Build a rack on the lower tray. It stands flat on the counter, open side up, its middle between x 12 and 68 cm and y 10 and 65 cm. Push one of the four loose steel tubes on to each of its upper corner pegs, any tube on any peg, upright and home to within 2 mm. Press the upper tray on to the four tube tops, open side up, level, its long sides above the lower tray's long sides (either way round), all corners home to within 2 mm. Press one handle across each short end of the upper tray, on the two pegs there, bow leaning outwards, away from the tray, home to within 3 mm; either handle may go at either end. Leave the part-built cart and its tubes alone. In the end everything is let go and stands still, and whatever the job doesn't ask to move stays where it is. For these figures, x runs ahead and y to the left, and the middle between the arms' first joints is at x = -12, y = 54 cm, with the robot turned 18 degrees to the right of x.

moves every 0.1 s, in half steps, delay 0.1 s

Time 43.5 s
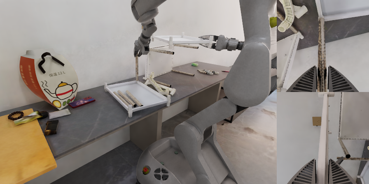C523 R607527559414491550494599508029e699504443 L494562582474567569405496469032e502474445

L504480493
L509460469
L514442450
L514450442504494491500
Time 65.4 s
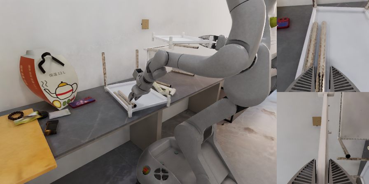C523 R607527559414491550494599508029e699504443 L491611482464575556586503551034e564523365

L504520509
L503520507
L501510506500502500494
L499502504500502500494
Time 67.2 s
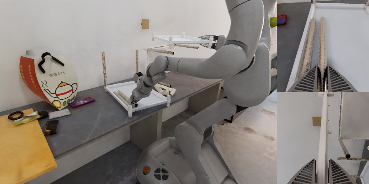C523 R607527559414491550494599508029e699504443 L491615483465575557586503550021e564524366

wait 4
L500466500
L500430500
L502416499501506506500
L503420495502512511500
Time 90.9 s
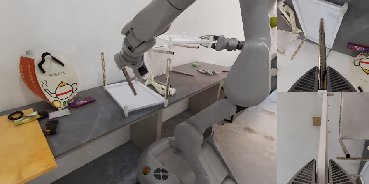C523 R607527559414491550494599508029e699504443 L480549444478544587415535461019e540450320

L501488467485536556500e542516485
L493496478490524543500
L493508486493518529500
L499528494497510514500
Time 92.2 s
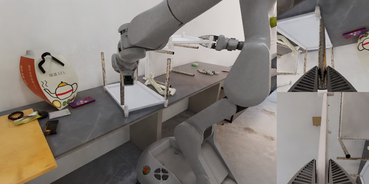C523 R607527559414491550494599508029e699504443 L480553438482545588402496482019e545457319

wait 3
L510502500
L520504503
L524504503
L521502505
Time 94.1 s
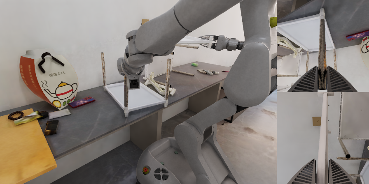C523 R607527559414491550494599508029e699504443 L485557440483545587402496483019e546460319

L497502503
L497504503
L497504505
L497504505
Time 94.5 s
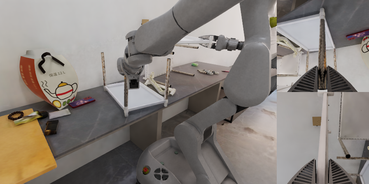C523 R607527559414491550494599508029e699504443 L484557441483545588402496483019e545460319

L497502512494500499500
L496500518490500498500
L497500524484500496500
L496500526482500496500
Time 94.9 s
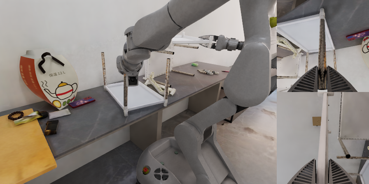C523 R607527559414491550494599508029e699504443 L483556444483549586402496483019e543459320

L500502529482500496500
L500504529482500496500
L500506529481500495500
L500508529481500495500
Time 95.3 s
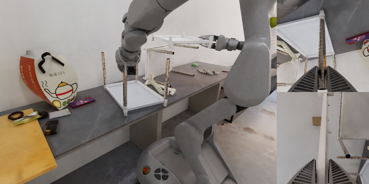C523 R607527559414491550494599508029e699504443 L482555450484558580402496483019e537455322

L502510525482502496500
L502512519486502497500
L504512507493500496500
L504506501
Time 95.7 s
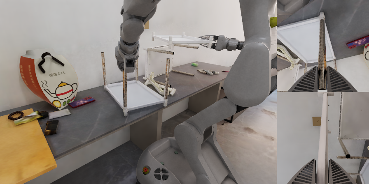C523 R607527559414491550494599508029e699504443 L481556454485566574401496484019e530453326

L505506497
L504504499
L504504499
L504504499
L504504499
L502504499
L502504499
L504504499
L505504497
L503504497
L502504499
L503512497
L503520495
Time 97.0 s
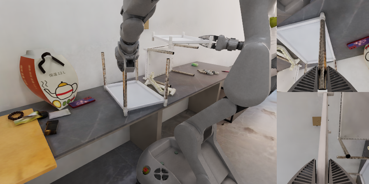C523 R607527559414491550494599508029e699504443 L481556455485566574401496484019e529454326

L504526491
L505530487
L506534483492500498500
L503526486
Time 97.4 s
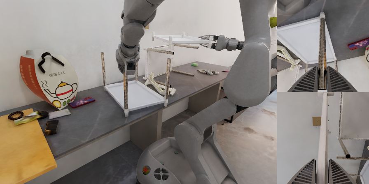C523 R607527559414491550494599508029e699504443 L482559454486566574401497484019e528454327

L500516492
L498514489
L499514487
L499514487
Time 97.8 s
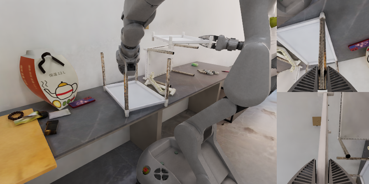C523 R607527559414491550494599508029e699504443 L482560455486566574401497484019e528454327

L499514487
L501514488
L501514488
L501514488
L501514488
L501514488
L501514488
L501514488
L501514488
L501508494498500500520
L500500500500500500520
L500490500502500500515
L500482498
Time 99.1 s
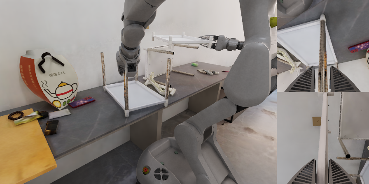C523 R607527559414491550494599508029e699504443 L483561454486567573401498484037e528454327

L504462474
L509444453
L521446452500504500500
L531454462498506500500
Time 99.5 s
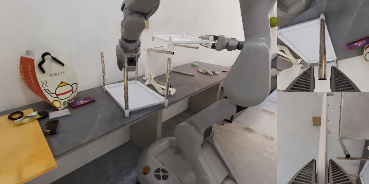C523 R607527559414491550494599508029e699504443 L484553449487566574401497485039e535451323

L547464492498514500500
L564472517500522500500e516504493
L580482543500532500500e491516504
L584484561502534500500
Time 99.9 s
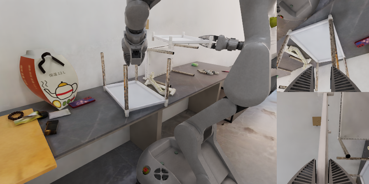C523 R607527559414491550494599508029e699504443 L495547448496567574400498497039e539447321

L592490571501538502500
L596494572501538502500
L596498572502540500500
L597500570502540500500
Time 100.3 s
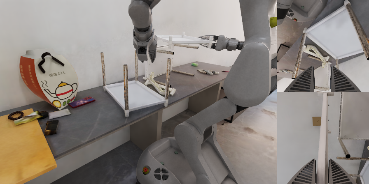C523 R607527559414491550494599508029e699504443 L513546461515567573402499521039e529449326

L589504570501536502506
L583504568503534503506
L568508563504526501500
L556512558504520501500
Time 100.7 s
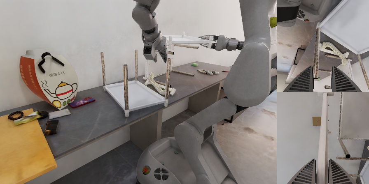C523 R607527559414491550494599508029e699504443 L530549473531567567410499543044e514450339

L542516551501512502500
L530518546502508500500
L523522540e470512550
L520522539e475532537
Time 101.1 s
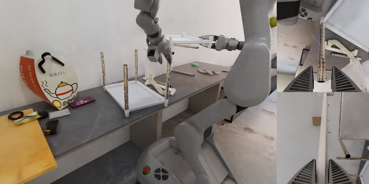C523 R607527559414491550494599508029e699504443 L539555480537568564413500550044e505450352

L501504560509500506500
L492498568510500509500
L486488558510500509500e483538519
L482476549508500508500e489526510
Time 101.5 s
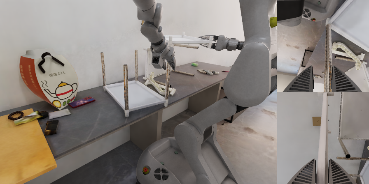C523 R607527559414491550494599508029e699504443 L544562483538568563413503550044e501456357

L478468540509500506500
L490482518
L501494504
L501496504
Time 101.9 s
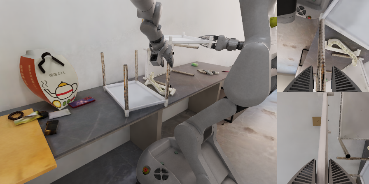C523 R607527559414491550494599508029e699504443 L542559488536567565413498550044e500459358

L501494504
L501494506
L499496504
hold
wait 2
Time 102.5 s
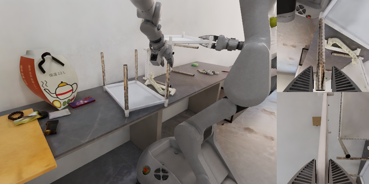C523 R607527559414491550494599508029e699504443 L542559489536567565413498550044e500459358

hold
L500500500500500500494
L500500500500500500494
L500500500500500500488
L500500500500500500488
L500500500500500500488
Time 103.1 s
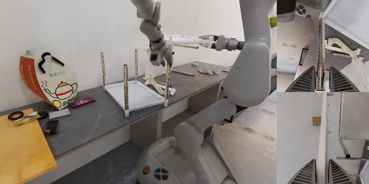C523 R607527559414491550494599508029e699504443 L542559489536567565413498550030e500459358

L500500500500500500488
L500500500500500500488
L500500500500500500489
L500500500500500500494
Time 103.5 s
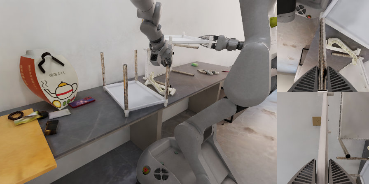C523 R607527559414491550494599508029e699504443 L542559489536567565413498550019e500459358

L500500500500500500494
L500500500500500500494
L500500500500500500504
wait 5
L498500501
L495498505
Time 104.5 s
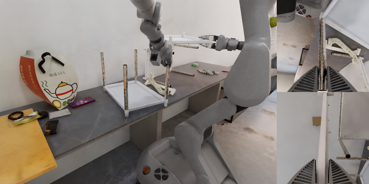C523 R607527559414491550494599508029e699504443 L542559489536567565413498550019e500459358

L490498508e509540486
L485500511e512552484
L482500516
L480500516
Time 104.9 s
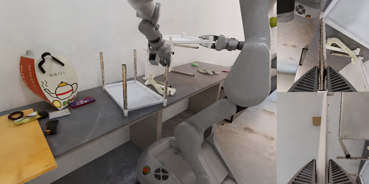C523 R607527559414491550494599508029e699504443 L540559490537567565414498550019e501465356

L476500517e509544498
L476502517e511552496
L487500511
L495500505
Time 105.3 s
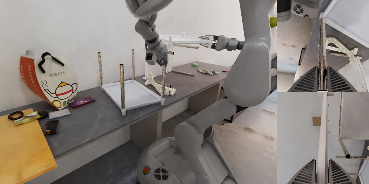C523 R607527559414491550494599508029e699504443 L537559493536567565414498550019e502472356

hold
hold
L499508496
L497514493
L499518494
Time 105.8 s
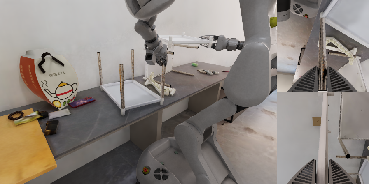C523 R607527559414491550494599508029e699504443 L536559493536566565413498550019e503473356

L500522492496500499500e512530494
L499516494e512528494
L499512494
L498512491
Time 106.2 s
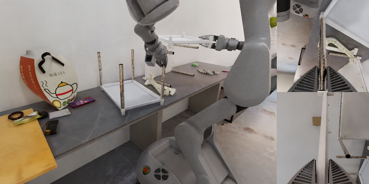C523 R607527559414491550494599508029e699504443 L536560493537566565414498551019e504476355

L496512491
L496512491
L498512491
L498512491
L498512491
L498512491
L498512491
L498512491
L498512491
L498512491
L499506496498500500519
L500498500500500500519
R465486484501498496490 L500494498500500500516
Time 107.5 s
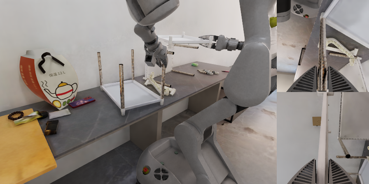C523 R607527559414491550494599508029e699504442 L536561493537566565414499550030e504476355

R430470465502494492490 L499490496500500500505
R412458453502490492490 L490470471e517486469
R414458455502492492490 L482452453e530474450
R414458455504492493490 L494460439494496490500
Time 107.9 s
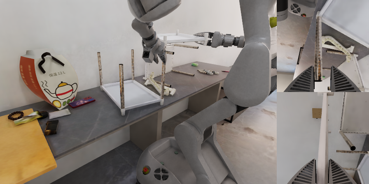C523 R593521552411495546499600509029e698503440 L532554492535566567414496550039e506474352

R414456455504492493490 L499464440493490484500
R412458455502492490490 L500466449492478473500
R412458455504492491490 L502468455490468463500
R411460457504490491490 L500468465488458454500
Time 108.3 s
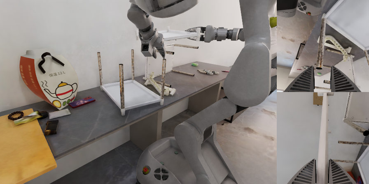C523 R576514543408501540506599511029e697504438 L529544482536563568409508540039e515474342

R411462459504490491490 L496468472487450450500
R411466459506490491490 L493466476487446450500
R411468459506492491490 L493464478489446450500e560542479
R411474461506492491490 L492464480489448450500e546498470
